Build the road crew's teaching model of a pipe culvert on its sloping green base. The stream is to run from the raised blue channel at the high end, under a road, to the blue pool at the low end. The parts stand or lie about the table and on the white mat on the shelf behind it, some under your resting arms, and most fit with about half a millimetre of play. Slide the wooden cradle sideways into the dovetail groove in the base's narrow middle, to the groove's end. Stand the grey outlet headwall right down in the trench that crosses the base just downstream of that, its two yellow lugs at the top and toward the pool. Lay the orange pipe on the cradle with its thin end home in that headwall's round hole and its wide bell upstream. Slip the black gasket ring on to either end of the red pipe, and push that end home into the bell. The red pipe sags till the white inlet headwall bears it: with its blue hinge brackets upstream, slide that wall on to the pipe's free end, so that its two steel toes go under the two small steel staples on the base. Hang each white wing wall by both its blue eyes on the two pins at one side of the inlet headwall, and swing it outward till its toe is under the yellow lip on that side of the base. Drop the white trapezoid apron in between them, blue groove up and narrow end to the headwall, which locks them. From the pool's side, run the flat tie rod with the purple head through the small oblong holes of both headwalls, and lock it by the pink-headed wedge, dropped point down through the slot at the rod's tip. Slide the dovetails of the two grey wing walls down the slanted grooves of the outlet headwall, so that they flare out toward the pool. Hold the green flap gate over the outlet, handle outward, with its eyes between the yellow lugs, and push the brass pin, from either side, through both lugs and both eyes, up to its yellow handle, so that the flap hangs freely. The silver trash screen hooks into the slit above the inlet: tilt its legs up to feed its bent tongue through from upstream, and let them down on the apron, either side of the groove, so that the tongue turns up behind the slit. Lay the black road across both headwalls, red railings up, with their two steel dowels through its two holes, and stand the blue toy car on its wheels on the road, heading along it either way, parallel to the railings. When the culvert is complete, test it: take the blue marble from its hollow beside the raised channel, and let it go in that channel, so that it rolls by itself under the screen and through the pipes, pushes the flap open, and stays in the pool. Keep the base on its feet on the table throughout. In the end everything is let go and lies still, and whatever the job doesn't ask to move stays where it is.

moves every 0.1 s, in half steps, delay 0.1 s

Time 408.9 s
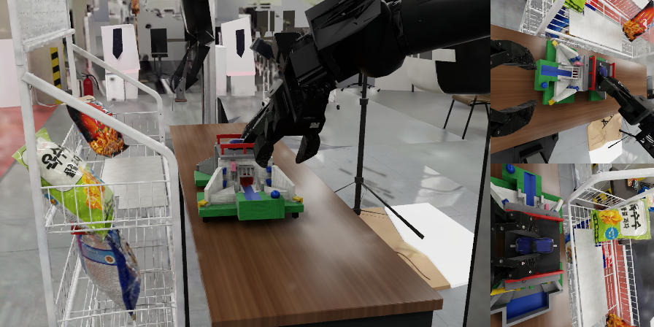C516 R496576540437576488488506599037e561528631 L516571485487577563598501520057e600490419

R500502500500500500507
hold
hold
hold
hold
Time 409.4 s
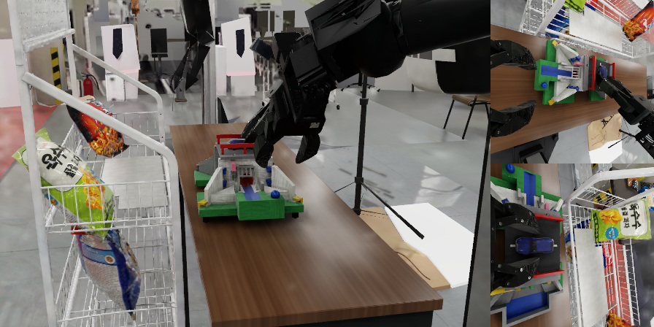C516 R497576540437577488488506599047e561528631 L516571485487577563598501520057e600490419

R506484500 L498508508484506500486
R510468502 L498516516470512502487
R510448512498496500500 L496512530466516504489
R506438522498492500500 L498516524466514502500
R496454546496484498500 L498514524470514500500
